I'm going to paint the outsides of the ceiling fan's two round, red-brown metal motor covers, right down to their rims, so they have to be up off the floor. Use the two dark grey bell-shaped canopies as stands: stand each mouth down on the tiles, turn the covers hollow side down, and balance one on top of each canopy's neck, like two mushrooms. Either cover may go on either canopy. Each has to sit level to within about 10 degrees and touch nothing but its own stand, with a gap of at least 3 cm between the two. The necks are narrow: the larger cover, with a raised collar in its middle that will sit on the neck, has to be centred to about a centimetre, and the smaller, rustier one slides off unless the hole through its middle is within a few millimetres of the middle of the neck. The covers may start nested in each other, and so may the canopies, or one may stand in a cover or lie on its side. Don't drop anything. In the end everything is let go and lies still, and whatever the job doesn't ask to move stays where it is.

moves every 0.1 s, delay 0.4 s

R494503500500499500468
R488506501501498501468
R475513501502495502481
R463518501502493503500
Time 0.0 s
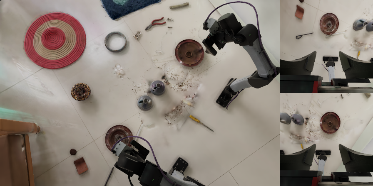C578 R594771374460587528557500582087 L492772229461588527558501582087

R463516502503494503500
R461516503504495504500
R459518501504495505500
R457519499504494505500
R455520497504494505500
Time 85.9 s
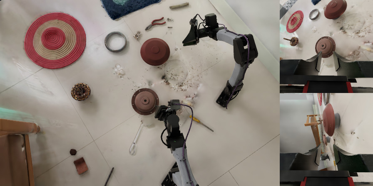C578 R568819399405527488527596506044 L529801296478544587594534507043

R501497496497499501500
R501497496497499501500
R501497496497499501500
R501496496497499501500
R501497496496499501500
R501497496497499501500
R501497496497499501500
R501497496497499501500
R501497496497499501500
R501497496497499501500
R501497496497499501500
R501497496497499501500
R501497496497499501500
R500498496
R500499497
R500500498
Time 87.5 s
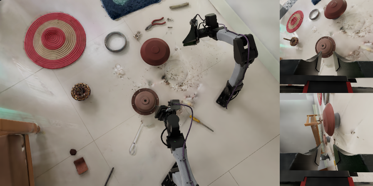C578 R569819399405527487527596505044 L529801296478544587594534507043

R500500498
R500500498
R500501498
R500501498
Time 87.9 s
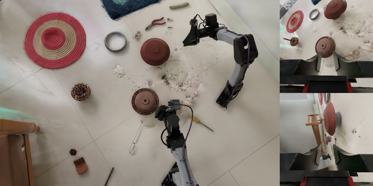C578 R569818398404526486526596504044 L529801296478544587594534507043

done
